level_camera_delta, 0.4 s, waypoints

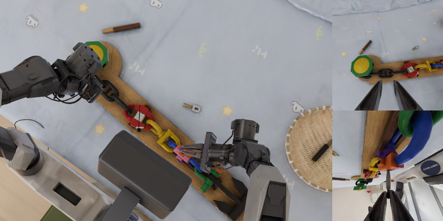R 55 1060 83, -89 44 14, -21 -10 -97, 8. L -194 972 262, 26 94 24, 68 0 -74, 23. Camera 1190, 0 98 18, 100 0 0

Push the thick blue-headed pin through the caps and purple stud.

R502512497499500500492 L500500500500500500499
